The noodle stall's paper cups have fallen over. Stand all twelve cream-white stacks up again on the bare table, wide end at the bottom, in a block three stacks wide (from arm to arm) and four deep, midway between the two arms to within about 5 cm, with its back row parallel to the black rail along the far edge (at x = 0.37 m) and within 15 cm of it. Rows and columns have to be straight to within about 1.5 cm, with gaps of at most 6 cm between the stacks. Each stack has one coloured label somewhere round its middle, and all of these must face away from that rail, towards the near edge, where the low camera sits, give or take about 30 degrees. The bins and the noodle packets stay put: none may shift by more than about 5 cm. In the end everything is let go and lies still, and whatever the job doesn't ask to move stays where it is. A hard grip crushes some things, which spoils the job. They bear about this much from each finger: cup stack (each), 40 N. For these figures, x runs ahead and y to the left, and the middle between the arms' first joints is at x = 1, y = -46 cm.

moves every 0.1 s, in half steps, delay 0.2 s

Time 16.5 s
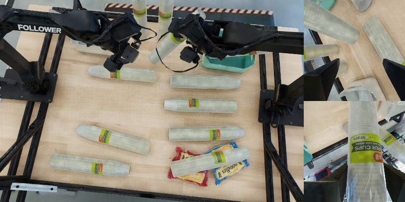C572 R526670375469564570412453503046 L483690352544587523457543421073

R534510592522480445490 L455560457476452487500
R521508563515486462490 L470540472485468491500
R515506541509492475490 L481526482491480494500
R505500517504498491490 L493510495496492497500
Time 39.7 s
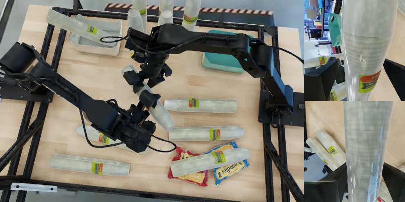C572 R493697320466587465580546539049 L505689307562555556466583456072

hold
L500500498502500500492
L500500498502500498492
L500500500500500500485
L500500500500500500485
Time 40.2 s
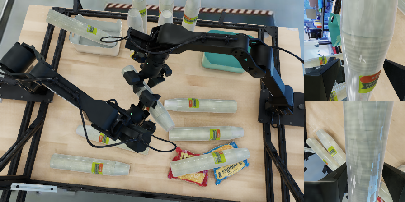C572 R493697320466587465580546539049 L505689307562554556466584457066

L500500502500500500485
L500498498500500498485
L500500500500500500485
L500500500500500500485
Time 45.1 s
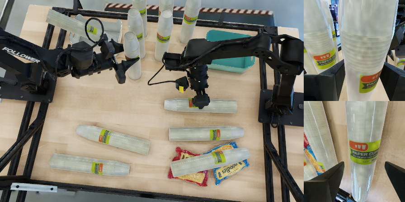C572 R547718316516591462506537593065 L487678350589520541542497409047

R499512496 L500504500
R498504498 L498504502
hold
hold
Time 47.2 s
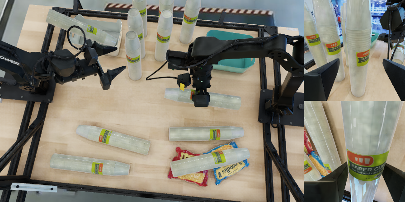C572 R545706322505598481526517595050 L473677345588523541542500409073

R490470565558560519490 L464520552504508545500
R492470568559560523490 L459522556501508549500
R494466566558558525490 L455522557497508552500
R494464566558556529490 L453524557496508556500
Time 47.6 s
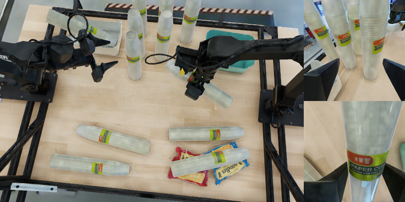C572 R544699336494597522562487577050 L466681355580546538537513408073

R492460568557554531490 L447524559492510555500
R491458570559554531490 L442520563490512555500
R487458573561550531490 L436518563486514556500
R482460574563548532490 L431516565484516556500
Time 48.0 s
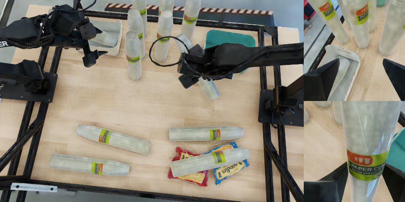C572 R543691349493578562589477540050 L456685366559575529524518405073

R480466574565544532490 L427512566480522553500
R479470571567542533490 L425508566477526551500
R483480562560536529490 L432502559478526543500
R486486552553528524490 L442500552481526535500
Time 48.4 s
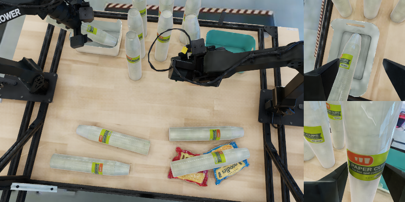C572 R540683365505537593600491498050 L440687381526596509502509400073

R492492535536518517490 L459500535488518522500
R494494521523512510490 L473500524492512513500
R498498510509506504490 L488500510495504505500
hold
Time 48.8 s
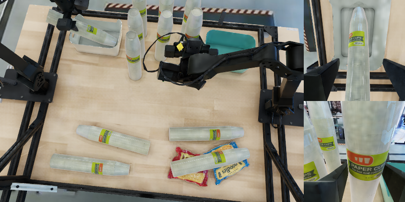C572 R538682371514517597599502486050 L433687387514599499490500400073

hold
hold
R500508500 L488520500
R502518500 L478540500502500502500
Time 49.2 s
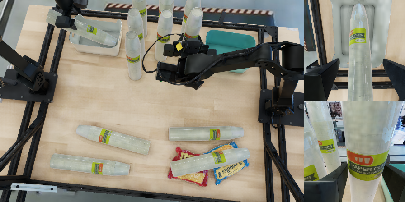C572 R538682371515516598599503485050 L432687388513599498490499401073

R502524500 L469554502
R500524498 L469554502502500502500
R500518498 L475542504
R500512500 L487524504
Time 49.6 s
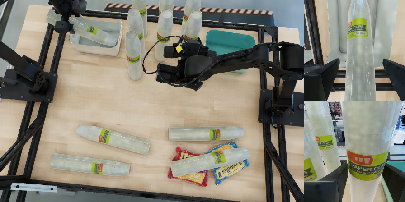C572 R539686371515516598599503485050 L427697388512599498490499400073

R500506500 L494510501
L498504500
hold
hold
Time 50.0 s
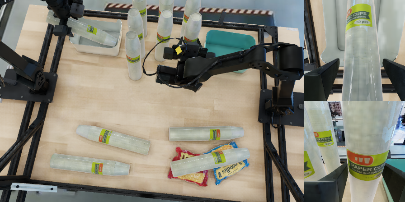C572 R539687371515516598599503484050 L425700388512599498490500400073

hold
R500498500500500500525 L500500500500500500460
R500498500500500500525 L500500500500500500460
R500500500500500500521 L500500500500500500460
R500500500500500500505 L500500500500500500460
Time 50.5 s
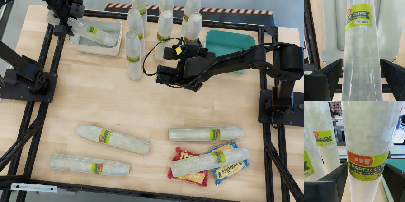C572 R539687371515516598599503484068 L425700388512599498490500400050

L500500500500500500460
L500500500500500500460
hold
R497500491 L500492500
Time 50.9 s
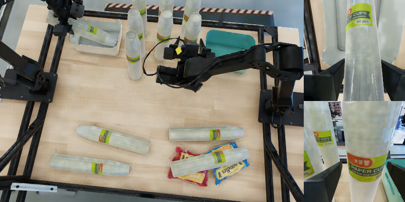C572 R539687371515516598599503484072 L425700388512599498490500400050

R497500483 L500482500
R495494462 L498458498
R494490446500498500500 L499438496
R488486433499498508500 L498418475513498498490
R482488430498498512500 L496408453525498496490
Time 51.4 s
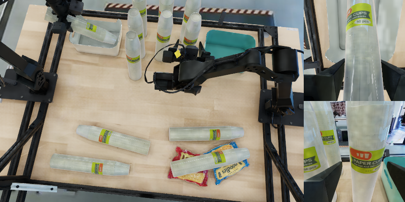C572 R538686364515515598599504484072 L425692388512599499490500400050

R471490426494500533500 L514426413532510492490
R463490424488500555500 L531448386530522489490
R454490427483500570500 L544488370525538498490
R450492428480498574500 L548512369521544506490
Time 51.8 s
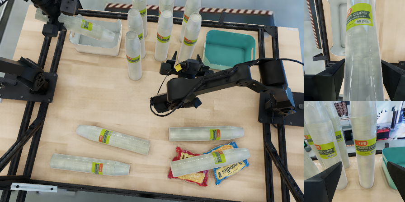C572 R532685349510522597595525484072 L428677372517597516483519403050

R448490430478498575500 L559530377524540502490
R445488431476498575500 L573530387528534491490
R442484428474498575500 L595528401535516474490
R440482428474498577500 L614522411542500459490
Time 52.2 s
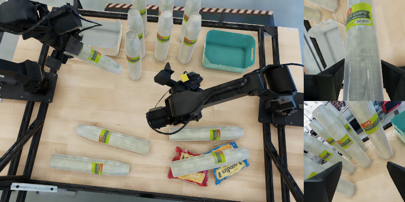C572 R521684335494537593572566479072 L440682347523593527457535416050

R441478432476500575500 L618512430547482443490
R444476439479500571500 L614502445549474434490
R454478453483500558500 L593496460542476437490
R461480467487502547500 L575490465537482444490
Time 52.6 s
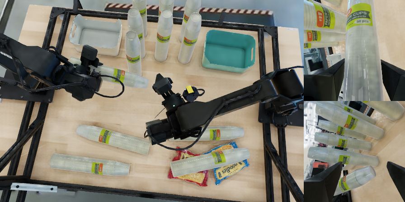C572 R508682321472543586530589466072 L462684333547567557481571432050

R475486481492502531500 L549488474525490462490
R484490487496502522500 L530492481514494476490
R493498493499500508500 L514496492506496489490
L505498497
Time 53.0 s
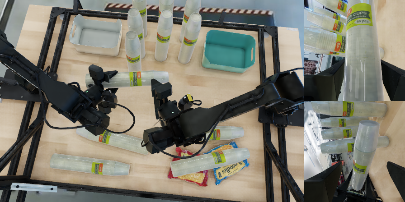C572 R501679316463540584507591460072 L474683327558539572509584447050

hold
hold
hold
hold
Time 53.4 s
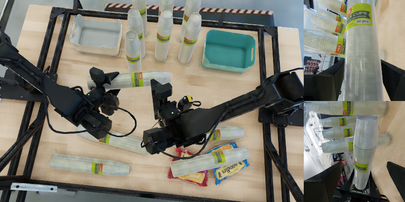C572 R501678316463539584506592460072 L474683327558537573511585448050

R488514522
R476526544
R469532559500498500500
R467532559
R476524544
R487514528
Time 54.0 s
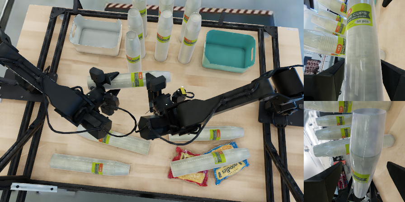C572 R495684325461539583507591460072 L474683327558537573511585448050

R494506509
R499504504
hold
hold
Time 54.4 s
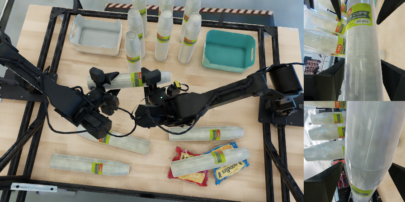C572 R493686329461539583507591460072 L474683327558537573511585448050

hold
R500500500500500500492
R500500500500500500492
R500500500500500500485
R500500500500500500485
R500500500500500500485
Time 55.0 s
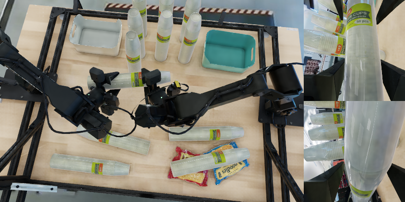C572 R493686329461539583507591460062 L474683327558537573511585448050

R500500500500500500485
R500500500500500498485
R500500500500500500485
R500500500500500500485
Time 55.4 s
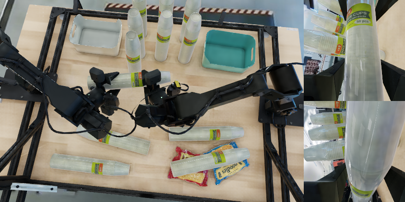C572 R493686329461539583507591460050 L474683327558537573511585448050

R500502500500500500492
R500500500500500500492
R500500500500500500492
hold
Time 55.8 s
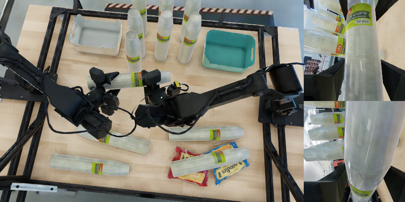C572 R493686329461539583507591460049 L474683327558537573511585448050

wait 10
L500498502500500500525
L500500500500502500525
L500500500500500500522
L500502500500500500505
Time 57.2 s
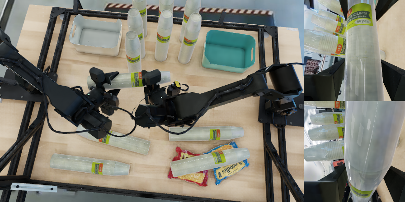C572 R493686329461539583507591460049 L474683327558537573511585448068

hold
hold
hold
L493496493
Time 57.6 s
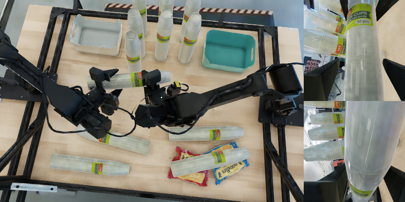C572 R493686329461539583507591460049 L474683327558537573511585448073

L487494483
R504498503503500496490 L472484462498500502500
R508496503503498492490 L458478450
R530488516516488470490 L455478443497498504500
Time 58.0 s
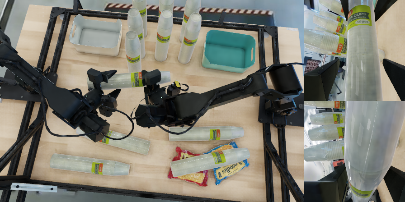C572 R493686329462540583508591460049 L472681323558537572511584448073

R552478530527480452490 L459484444497496508500
R566476538536474437490 L474508440485492518500
R567472537538470434490 L484532440475488526500
R565474534537466433490 L502550435463494524500
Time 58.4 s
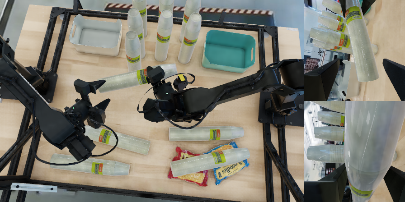C572 R503682335463537585538590477049 L464678312554543573508583445073

R563476532537462431490 L513554429454502518500
R560478529537460433490 L520556422450512515500
R558482529536460435490 L525558421449516513500
R557488525536458435490 L525556421447518511500
